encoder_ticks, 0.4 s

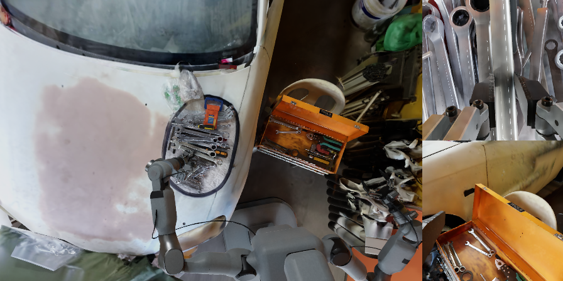R joints -124 55 121 119 66 -33 -56, 300 -457 132, 90 35 -26, 36 -93 -1, 100. L joints 103 32 -67 -72 -42 -39 72, 540 358 58, 23 -46 -86, -73 50 -47, 19. Camera 514 274 1492, 5 -1 -100, -16 -99 0
639,2671,3420,3402,2800,1668,1410,100,3215,2407,1285,1225,1568,1599,2868,19

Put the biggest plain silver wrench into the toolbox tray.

639,2671,3420,3402,2800,1668,1410,100,3190,2424,1271,1254,1531,1602,2909,0
